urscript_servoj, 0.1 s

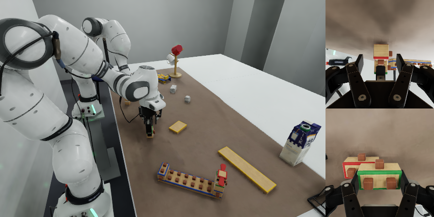R joints 7 -21 27 -157 13 135 42, 315 -199 58, 0 -1 -100, -31 -95 1, 64. L joints -13 20 -36 -127 -77 141 -50, 341 -111 45, -27 -78 -56, 95 -31 -1, 62. Camera 146 -903 647, 28 80 -53, 95 -33 0
servoj([0.1241, -0.3752, 0.4712, -2.7322, 0.2336, 2.3638, 0.7279]) # right
rq_move(68) # right
servoj([-0.2317, 0.3531, -0.6259, -2.2080, -1.3450, 2.4539, -0.8643]) # left
rq_move(75) # left

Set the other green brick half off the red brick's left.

servoj([0.1184, -0.3421, 0.4775, -2.7230, 0.2300, 2.3915, 0.7330]) # right
rq_move(184) # right
servoj([-0.2615, 0.4170, -0.6316, -2.1684, -1.3635, 2.5001, -0.8314]) # left
rq_move(76) # left
